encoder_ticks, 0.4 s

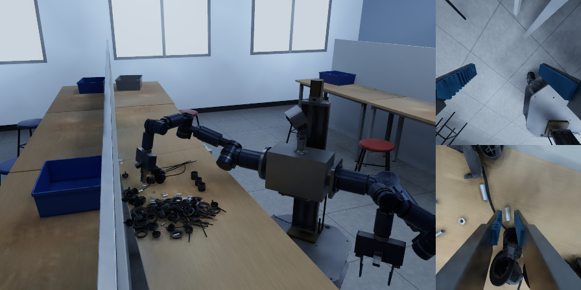R joints 57 21 123 77 103 -82 -157, 405 -740 41, 18 -7 -98, -41 -91 -1, 18. L joints -151 -50 138 -118 -72 118 -64, 469 436 -39, 11 2 -99, 2 -100 -2, 92. Torso joints 227. Base. Head -58 32. Camera 1684 487 871, -81 -48 -34, -51 86 0
2700,2287,3450,2919,3225,1112,264,18,332,1478,3617,710,1229,3387,1317,92,227,0,0,2048,1389,2412

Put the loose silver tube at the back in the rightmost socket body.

2676,2274,3482,2928,3206,1111,274,18,332,1478,3617,710,1229,3387,1317,92,227,0,0,2048,1391,2410
